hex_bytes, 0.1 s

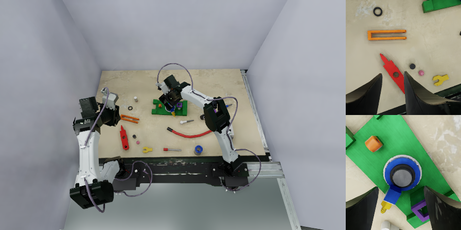R -20 909 575, -37 89 28, 65 3 76, 69. L -300 750 398, 24 70 68, 94 -1 -33, 33. Camera 966, -1 88 48, 100 1 0

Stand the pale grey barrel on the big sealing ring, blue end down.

7F67CC7468007F58393728008008008008008009E8
